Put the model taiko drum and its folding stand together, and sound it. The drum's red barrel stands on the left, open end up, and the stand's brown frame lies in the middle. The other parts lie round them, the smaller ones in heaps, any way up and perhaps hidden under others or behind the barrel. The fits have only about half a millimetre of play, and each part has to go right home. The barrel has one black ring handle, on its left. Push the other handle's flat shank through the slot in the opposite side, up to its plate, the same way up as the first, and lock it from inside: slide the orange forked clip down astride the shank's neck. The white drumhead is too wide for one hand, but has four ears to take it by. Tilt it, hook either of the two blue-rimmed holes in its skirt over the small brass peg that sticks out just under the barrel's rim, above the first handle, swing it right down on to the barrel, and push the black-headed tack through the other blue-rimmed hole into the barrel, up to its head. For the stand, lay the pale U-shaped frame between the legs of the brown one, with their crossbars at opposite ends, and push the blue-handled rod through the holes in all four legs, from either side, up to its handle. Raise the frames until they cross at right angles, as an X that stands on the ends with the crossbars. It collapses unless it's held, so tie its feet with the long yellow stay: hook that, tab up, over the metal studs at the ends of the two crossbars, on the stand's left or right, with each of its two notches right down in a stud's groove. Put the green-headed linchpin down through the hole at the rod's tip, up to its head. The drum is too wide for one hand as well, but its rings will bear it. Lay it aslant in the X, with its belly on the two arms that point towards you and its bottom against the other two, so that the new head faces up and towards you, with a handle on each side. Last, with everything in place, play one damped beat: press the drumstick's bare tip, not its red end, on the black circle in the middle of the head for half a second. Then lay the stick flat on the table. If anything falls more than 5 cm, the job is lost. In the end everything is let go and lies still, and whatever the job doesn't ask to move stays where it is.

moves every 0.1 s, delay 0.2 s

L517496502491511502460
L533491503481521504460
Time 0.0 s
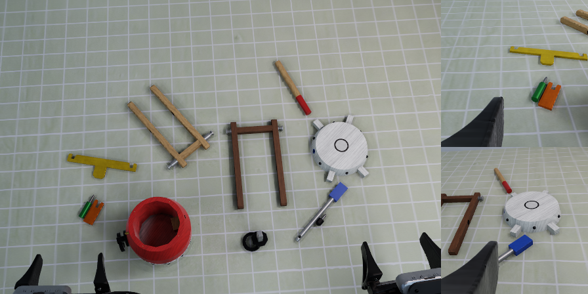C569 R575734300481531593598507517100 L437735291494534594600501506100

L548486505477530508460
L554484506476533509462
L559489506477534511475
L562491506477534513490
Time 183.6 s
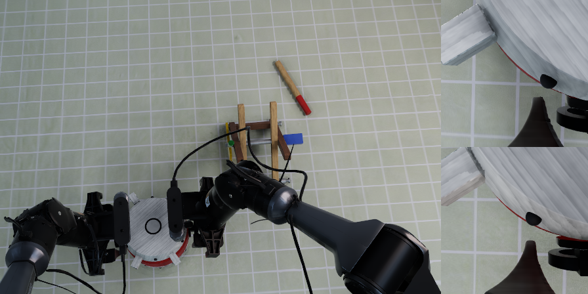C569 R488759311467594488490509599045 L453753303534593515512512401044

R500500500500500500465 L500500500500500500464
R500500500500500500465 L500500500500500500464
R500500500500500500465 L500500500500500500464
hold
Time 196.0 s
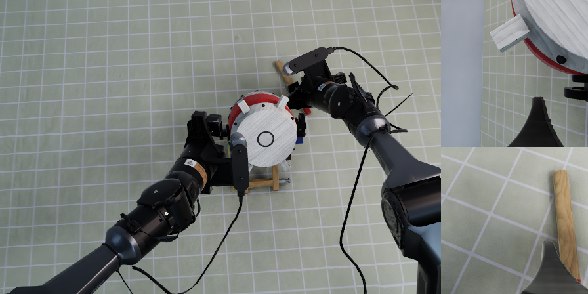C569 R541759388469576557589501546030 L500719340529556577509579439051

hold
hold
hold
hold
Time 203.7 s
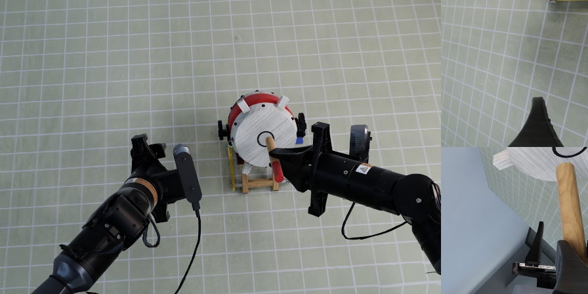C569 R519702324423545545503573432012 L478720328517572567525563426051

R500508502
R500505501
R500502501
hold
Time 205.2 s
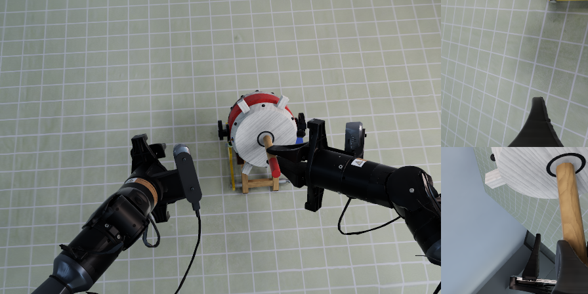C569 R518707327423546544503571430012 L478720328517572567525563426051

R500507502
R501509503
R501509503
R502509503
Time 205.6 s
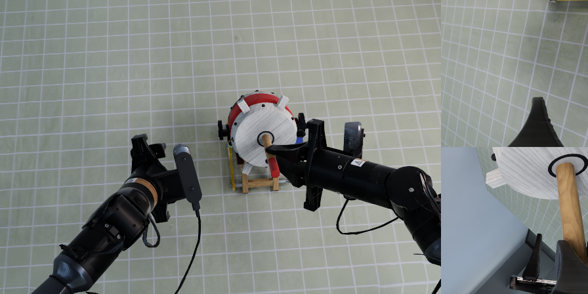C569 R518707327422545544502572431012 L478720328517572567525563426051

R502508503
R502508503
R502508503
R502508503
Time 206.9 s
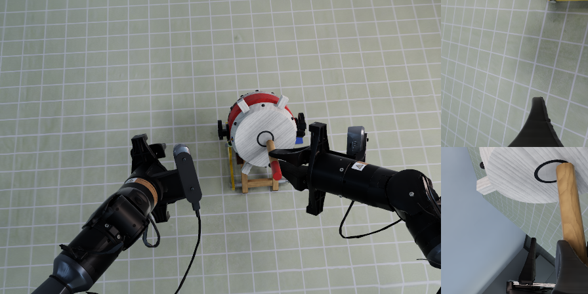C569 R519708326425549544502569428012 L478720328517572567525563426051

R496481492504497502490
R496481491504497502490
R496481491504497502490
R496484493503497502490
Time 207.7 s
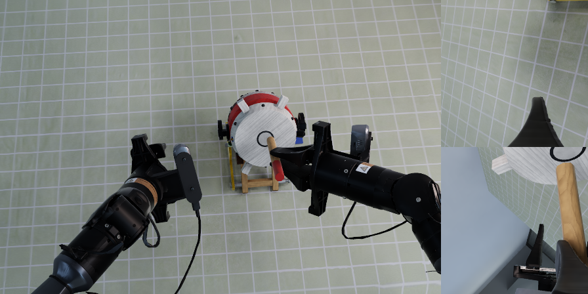C569 R519702324423546545502572430012 L478720328517572567525563426051

hold
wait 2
R523496508505506493490
R545491516510511485490
R561489526512515479490
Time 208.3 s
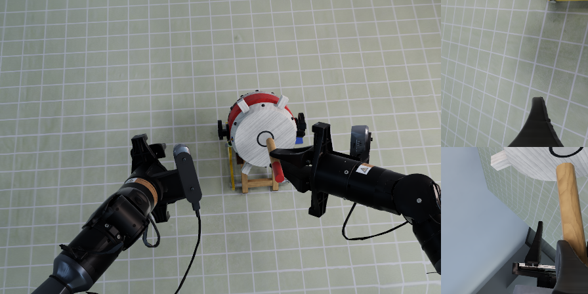C569 R519702324423546545503572431012 L478720328517572567525563426051

R567489532512516476490
R565493538509516475490
R564496542507516474490
R560500547504515474490
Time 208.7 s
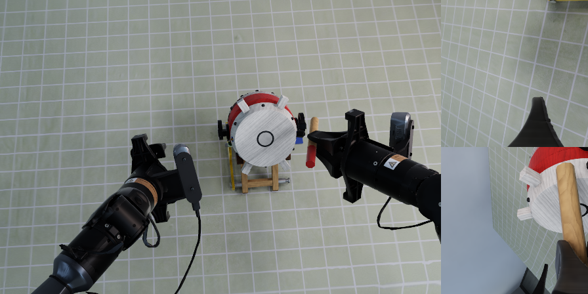C569 R537699332441554560510579440012 L478720328517572567525563426051

R559506552501514474490
R555515554498512473490
R552523554496510472490
R543539549493507470490
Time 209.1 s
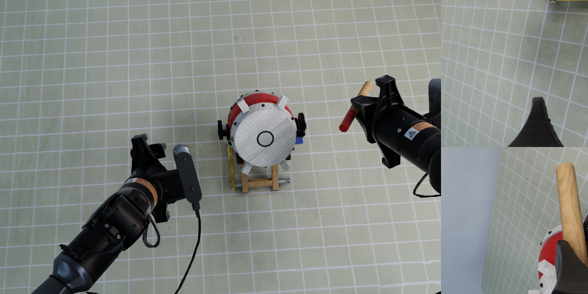C569 R557698349471564571526577442012 L478720328517572567525563426051

R536551544491504469490
R525561537488500470490
R516566532488497471490
R511567529488495472490
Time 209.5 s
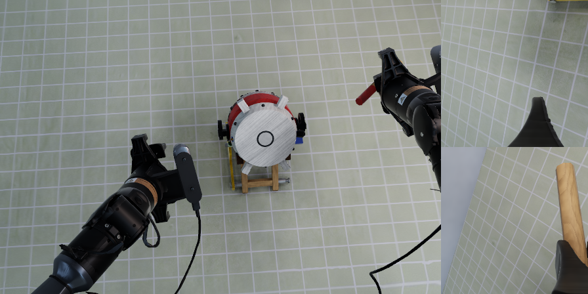C569 R569710362495574567543562434012 L478720328517572567525563426051

R510568527489494471490
R509567528490493471490
R509566528491492471490
R508566528492490472490
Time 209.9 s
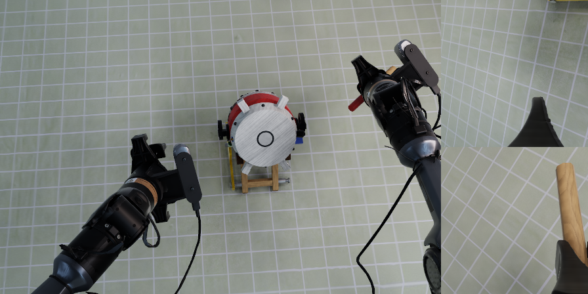C569 R573733370517581556563535431012 L478720328517572567525563426051

R508566527492489472490
R506552519495491480490
R504537513497494488490
R502524508500497495490
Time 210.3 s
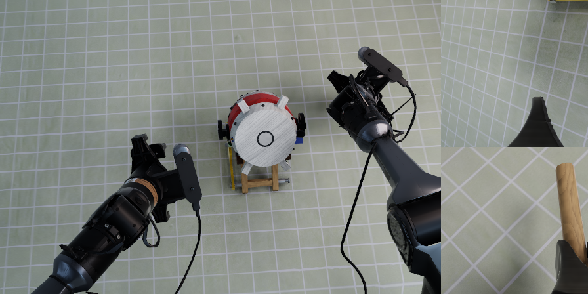C569 R576754378535579551577506437012 L478720328517572567525563426051

R500518506
R498518505
R498520503
R499517501
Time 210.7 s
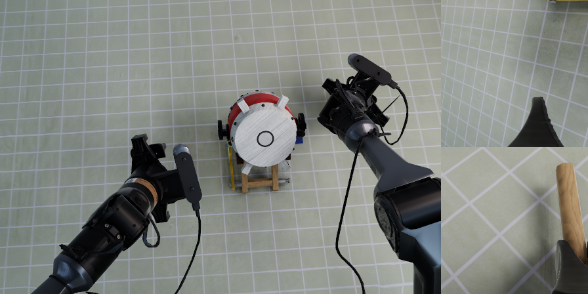C569 R577761380540576551579500438012 L478720328517572567525563426051

R499513500
R499509499
R499508499
R499508499
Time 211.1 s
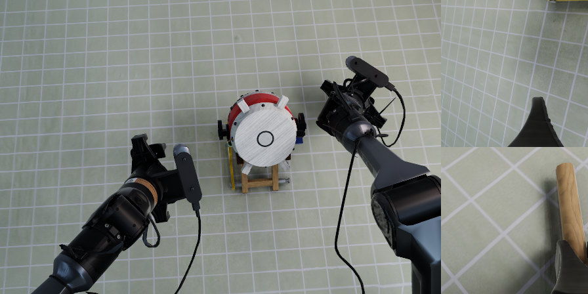C569 R577764381540576552579500439012 L478720328517572567525563426051

R500508499
R500507499
R500504499
R500502499
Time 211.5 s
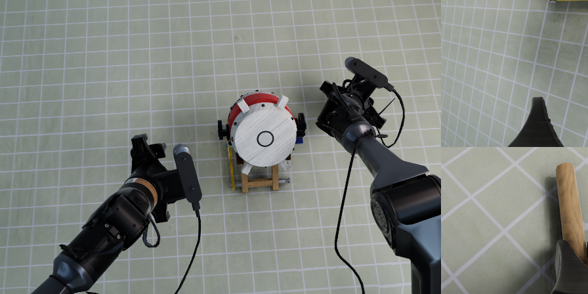C569 R577765380539576552579500439012 L478720328517572567525563426051

hold
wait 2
R500500500500500500514
R500500500500500500514
R500499500500500500511
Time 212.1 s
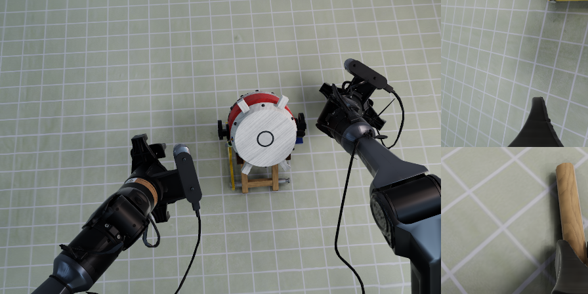C569 R577766380539576551580500440013 L478720328517572567525563426051

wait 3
R498491497
R495482493
R493474490
R492468489
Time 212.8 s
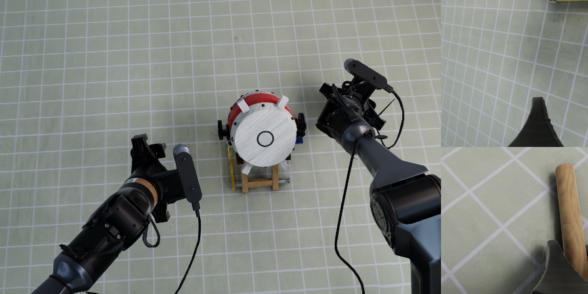C569 R577766380539576552580500440024 L478720328517572567525563426051

R496476491
R499487493
R501495495
R502497496
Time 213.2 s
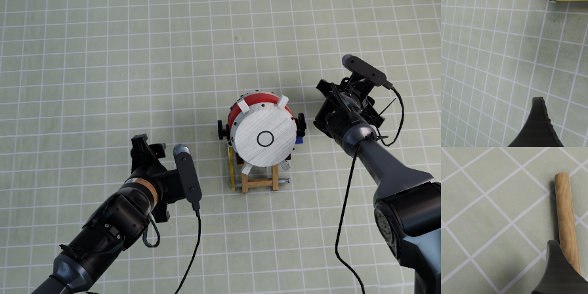C569 R573758378538576553581501441024 L478720328517572567525563426051

R502497496
R502497497
R502497497
R501497498
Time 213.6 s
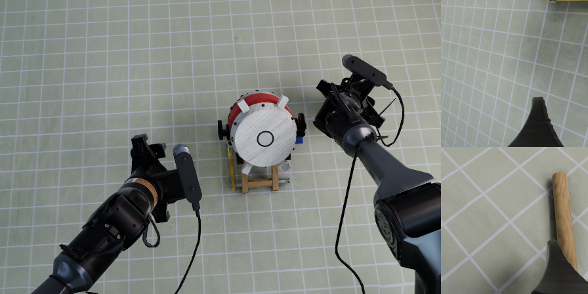C569 R574758378538576552580501440024 L478720328517572567525563426051

R501498499
hold
hold
hold
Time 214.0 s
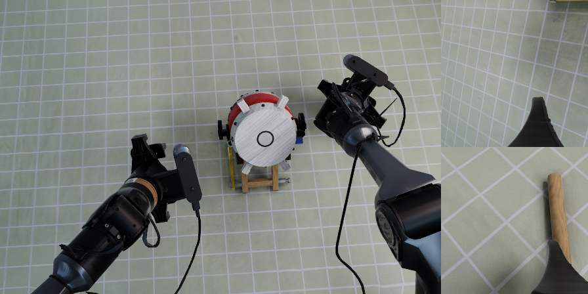C569 R574757377539576552580500440024 L478720328517572567525563426051

hold
hold
hold
hold
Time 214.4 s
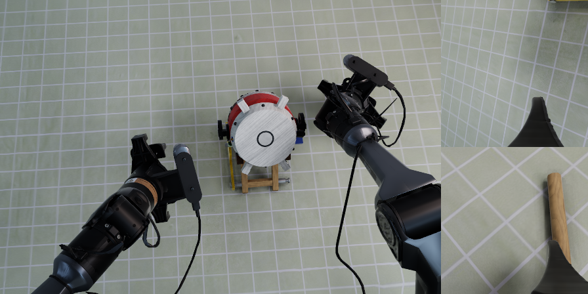C569 R574757377539576552580500440024 L478720328517572567525563426051

hold
hold
hold
hold
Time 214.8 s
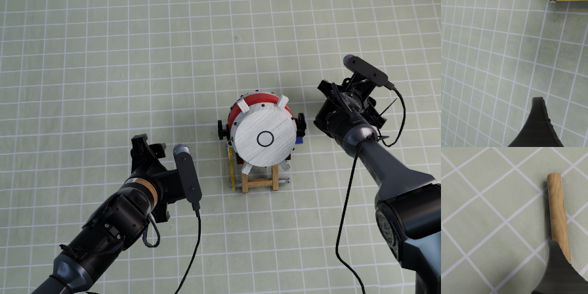C569 R574757377539576552580500440024 L478720328517572567525563426051

hold
hold
hold
hold
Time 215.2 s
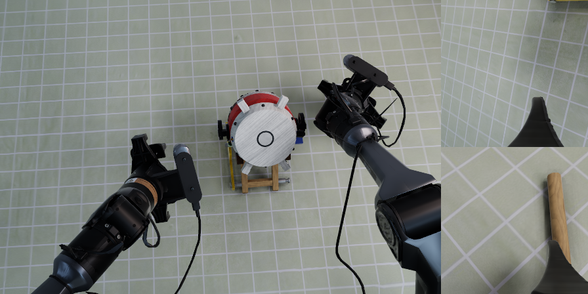C569 R574757377539576552580500440024 L478720328517572567525563426051

done
